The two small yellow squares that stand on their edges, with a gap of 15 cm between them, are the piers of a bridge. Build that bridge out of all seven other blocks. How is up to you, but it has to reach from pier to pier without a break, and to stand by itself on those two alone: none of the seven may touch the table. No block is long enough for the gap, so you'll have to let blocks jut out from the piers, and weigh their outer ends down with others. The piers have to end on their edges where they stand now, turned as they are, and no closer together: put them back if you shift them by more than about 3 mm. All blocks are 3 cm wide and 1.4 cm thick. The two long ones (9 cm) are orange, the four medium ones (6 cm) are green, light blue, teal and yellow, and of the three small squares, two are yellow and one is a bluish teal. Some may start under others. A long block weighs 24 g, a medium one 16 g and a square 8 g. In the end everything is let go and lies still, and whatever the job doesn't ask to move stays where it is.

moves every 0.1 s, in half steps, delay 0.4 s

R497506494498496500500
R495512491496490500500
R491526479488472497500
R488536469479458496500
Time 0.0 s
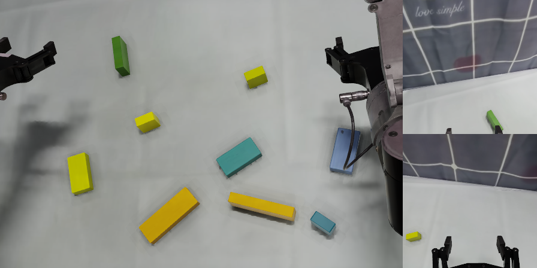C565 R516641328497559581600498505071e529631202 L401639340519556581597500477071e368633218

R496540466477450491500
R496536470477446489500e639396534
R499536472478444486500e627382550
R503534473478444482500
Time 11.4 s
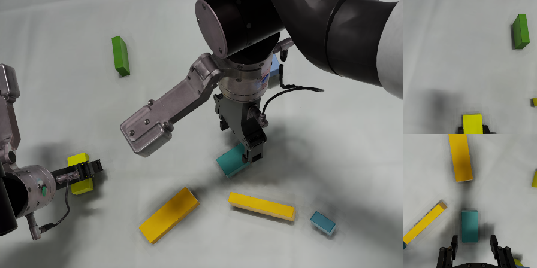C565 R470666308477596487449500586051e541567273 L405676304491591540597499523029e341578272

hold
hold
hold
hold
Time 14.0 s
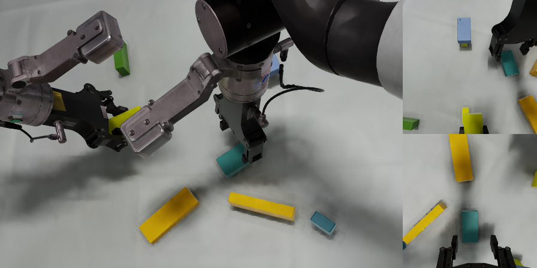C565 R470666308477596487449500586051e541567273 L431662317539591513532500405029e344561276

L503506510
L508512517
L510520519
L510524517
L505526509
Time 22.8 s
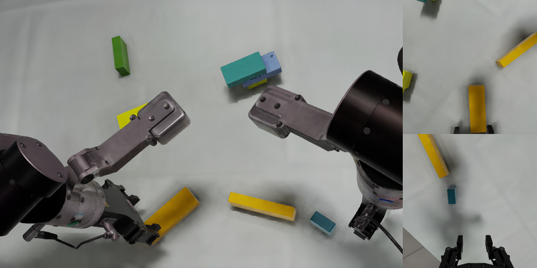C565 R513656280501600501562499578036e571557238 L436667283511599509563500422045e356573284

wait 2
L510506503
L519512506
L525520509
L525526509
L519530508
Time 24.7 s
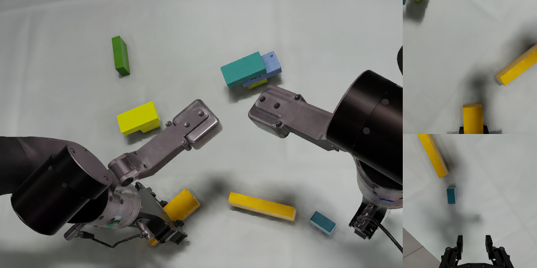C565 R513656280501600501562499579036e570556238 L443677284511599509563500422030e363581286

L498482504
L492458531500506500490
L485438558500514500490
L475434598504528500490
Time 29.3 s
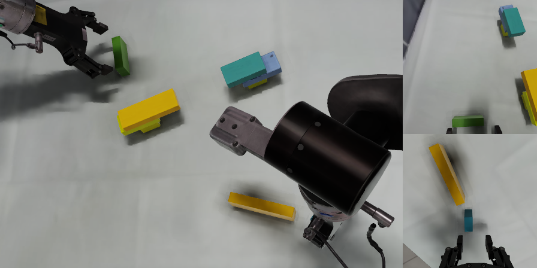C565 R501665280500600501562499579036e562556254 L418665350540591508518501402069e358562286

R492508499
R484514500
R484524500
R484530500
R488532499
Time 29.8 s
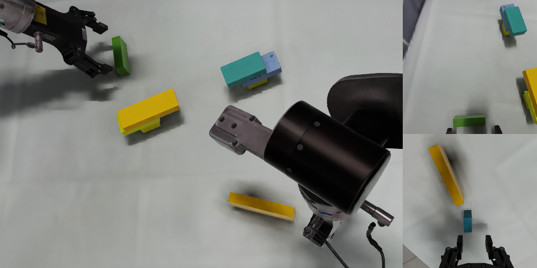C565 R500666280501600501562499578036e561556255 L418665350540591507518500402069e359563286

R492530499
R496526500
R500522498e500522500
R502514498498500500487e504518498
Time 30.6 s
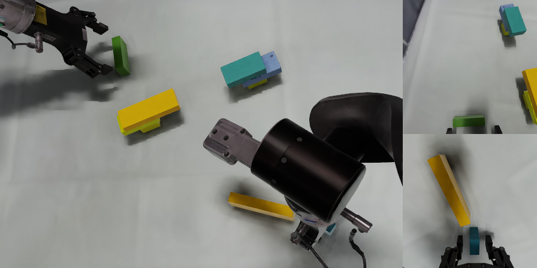C565 R497675280501600500562500579031e557562260 L418665350540591507517500402069e359563286

R500498500500500500493
R500498500500500500493
R500498500500500500493
R500500500
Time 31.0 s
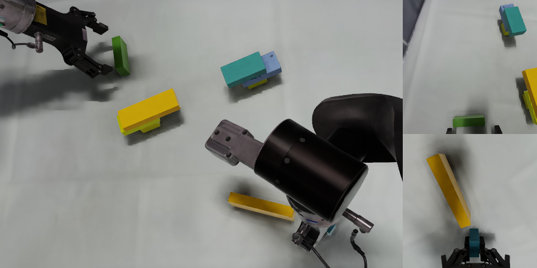C565 R497675280500600500562500579013e557562259 L418665350540591507517500402069e359563286

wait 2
R500492500
R500486500
R494462521502494500490
R487440542502488500490
R475436575502470500490
R471444596502454500490
R470454600502448500490e431434548
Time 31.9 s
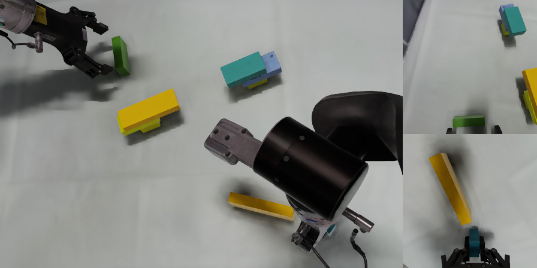C565 R497672280500600499561500580013e556560260 L418665350540591507517500402069e359563286

R471462596502446498490e421428546
R477466597504444496490
R477470595502444498490
R477474597502446498490
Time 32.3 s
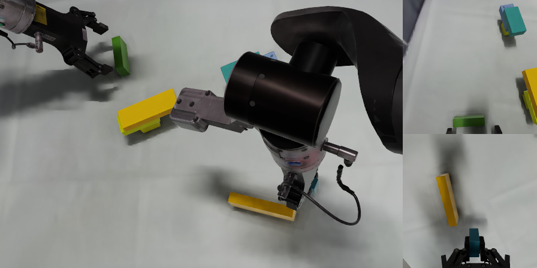C565 R490661295499600499535502594013e549552265 L418665350540591507517500402069e359563286

R475476600502448498490e445508529
R475482594502458498490e457530527
R471490582500468500490
R480500553500480500490
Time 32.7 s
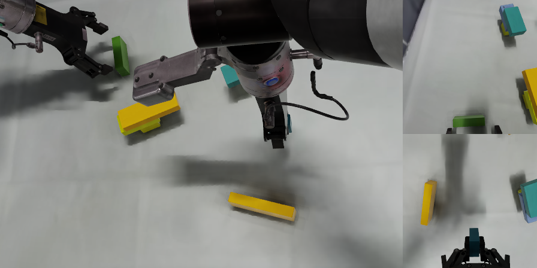C565 R485655314500600499494501600013e535544273 L418665350540591507517500402069e359563286

R489506527502492500490
R497506508e502520504
Re506516501
hold
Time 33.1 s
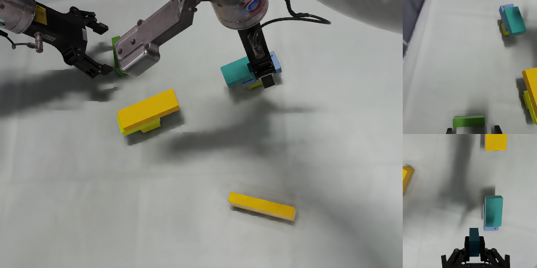C565 R481652330501600501470500595013e526546277 L418665350540591507517500402069e359563286

hold
hold
hold
R497506510
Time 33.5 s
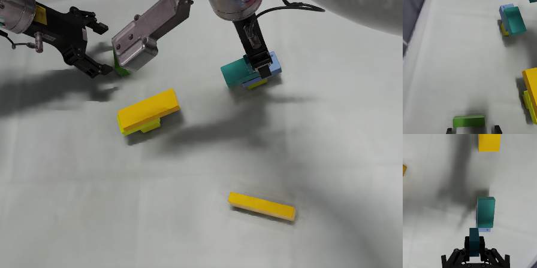C565 R480653331501600501469499595013e525548278 L418665350540591507517500402069e359563286

R492510519
R489518523
R491524523
R494526517
R495526509
R498518502
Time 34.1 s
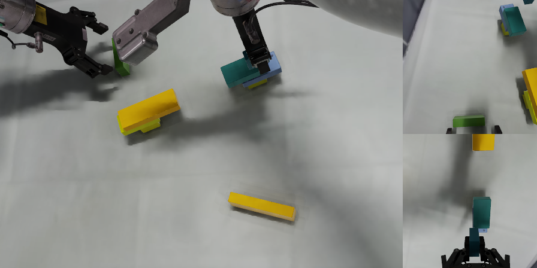C565 R479655335501600501469499595013e523551279 L418665350540591507517500402069e359563286

R500512500e502520502
R500506502e504516502
R498504498
hold
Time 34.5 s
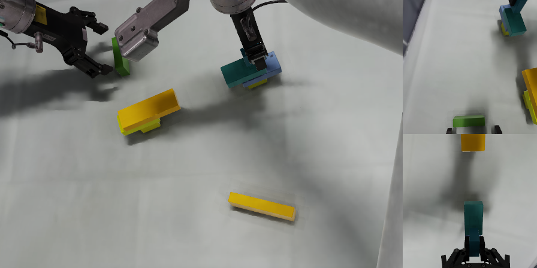C565 R479659337501600501469499595013e520555281 L418665350540591507517500402069e359563286

hold
hold
R500500500500500498517
R500498500500500498517
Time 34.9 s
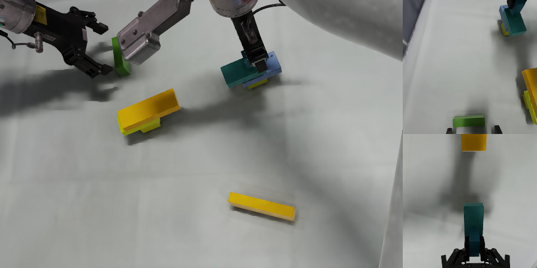C565 R478660337501600501469499595013e521556281 L418665350540591507517500402069e359563286

R498492500500500500514 L507506505
R500486500 L511514511
R500454498500502500500 L513522511
R500428496500506500500 L513528509
R496414470500516504500 L509532505
R497416440499526508500 L504532502
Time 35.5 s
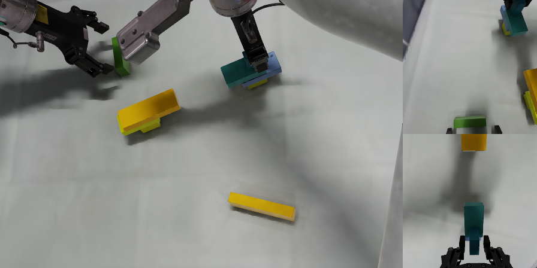C565 R479658336501600500469500595029e522553280 L420666351540592507517501401069e361565287

R495462410499532510500 L500528500
R496508396501536510500 L500522500
R496544384499536510505 L500514500
R495556388497536510505 L500508500
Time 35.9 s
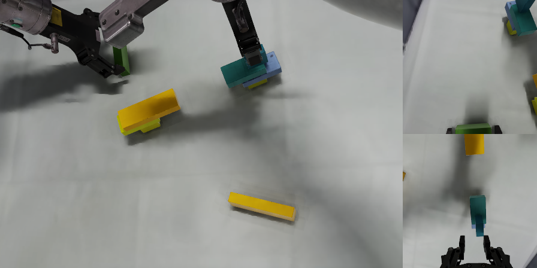C565 R478644328498600500484500599029e530549276 L421672352540592507517500401069e364568288

R495566388497534510500 L500502502500500500477
R495570390499534510500e568610458 L500500502500500500477
R495566402497526508500 L500500500500500500484
R494558414497518506500 L500500500500500500488
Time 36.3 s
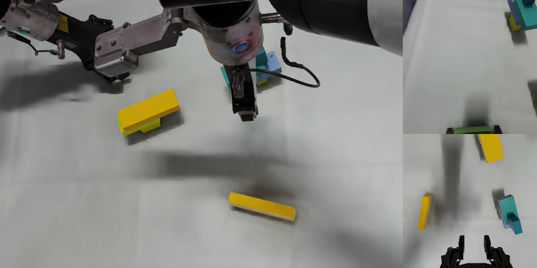C565 R478650310492600502509498600033e543553270 L421675352540592507517500401069e365570288

R496536446498510504500 L500500500500500500488
R498522466e504498498 L500500500500500500488
R499508490e495480507
hold
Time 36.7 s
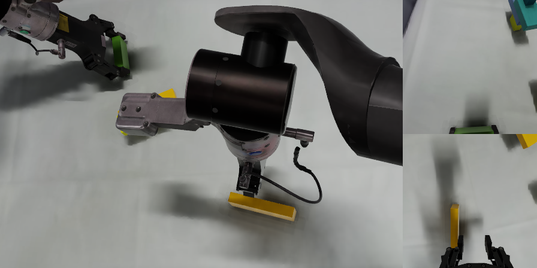C565 R477663291487599505529499596033e554568263 L421675352540592507517500401060e365570288

hold
hold
hold
L500490500
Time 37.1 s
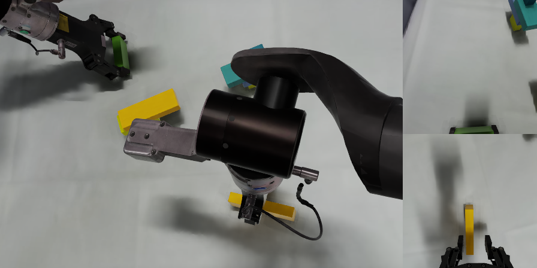C565 R477665289487599504530500595033e555571261 L421675352540592507517500401060e365570288

L500482498
L503450477500496500490
L507424457500494500490
L519416421502488498490
L528422396502484498490
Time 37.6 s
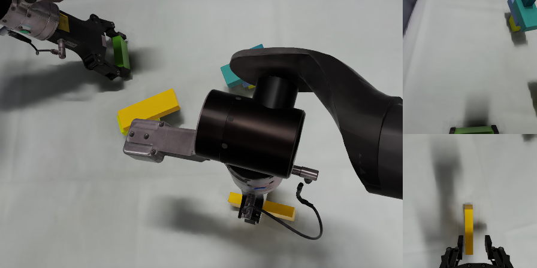C565 R477665289487599505530500596033e555570262 L422673352540591507517500401060e363568287

L529440384500486498490e423490447
L528450398500490498490e438506453
L520470431500494498490
L511484460
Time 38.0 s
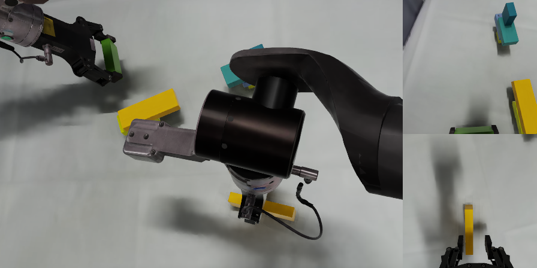C565 R477665289487599505530500596033e555570262 L424660338538592511526500404060e353561282

L502494486
L500498496
hold
hold
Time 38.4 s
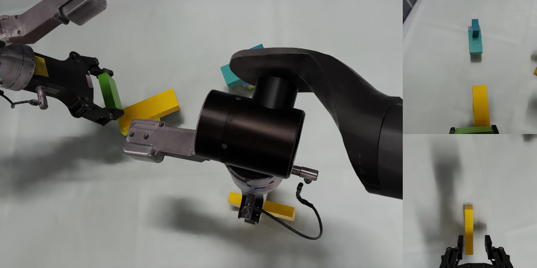C565 R477665289487599505530500596033e555570262 L428653323538592513531501405060e343560275

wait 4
L501506494
L505512487
L506522483
L506528485
L503528490
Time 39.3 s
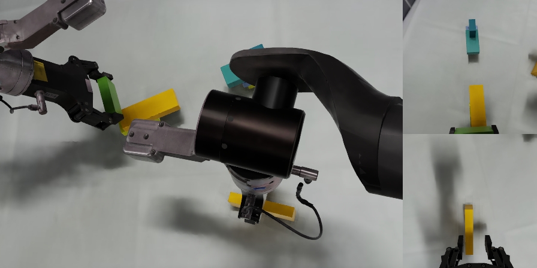C565 R477665289487599505530500596033e555570262 L428653323538591514531501405060e343560275

L503526490
L500518496
L500512498
L500508498
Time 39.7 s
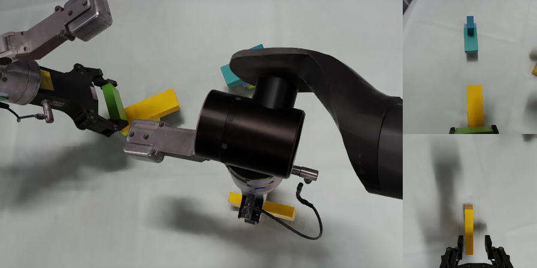C565 R477665289487599505530500596033e555570262 L429657320539591513531501405060e343562275

L502506498
L500504498
hold
hold
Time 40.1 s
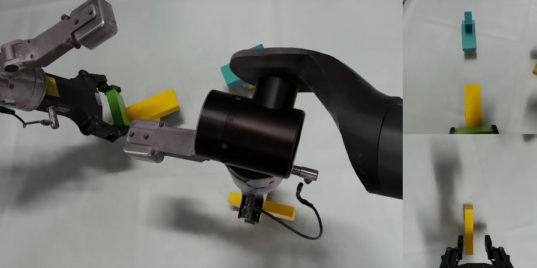C565 R477665289487599505530500596033e555570262 L429659320538591513531501405060e343563275

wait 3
L502500500500500500514
L502500500500500500511
R498508496e491480511 L500490500500500500509
R497516492e488478516 L500482500
R501524494 L478448503
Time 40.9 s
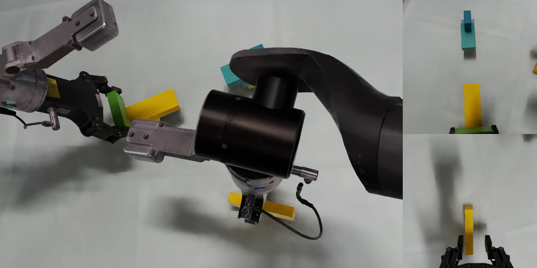C565 R477665289487599505530500596033e554569262 L429660320538591513531501405064e343562275

R501530494 L456420505
R501532494 L417410516
R501532494e484494516 L391416515
R500526496e482486516 L385432516
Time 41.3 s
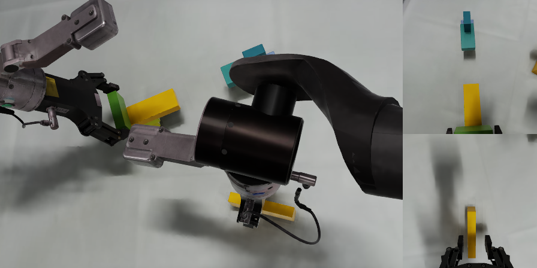C565 R476668287486599505529499596033e553568264 L426654319538592512530500405069e340560271

R504520502 L397444516e453506427
R504512504500500498489 L433464512e470512453
R502508502500500500489 L463478508
R500504500498500500475 L486492502
